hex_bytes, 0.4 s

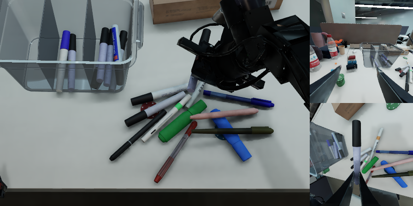R 90 714 407, -41 87 27, 85 47 -22, 13. L -294 669 256, 3 1 100, 100 0 -3, 88. Camera 847, 1 90 44, 100 -2 0

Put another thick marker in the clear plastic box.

80D80A7FE802807815FFF800800800800800800000
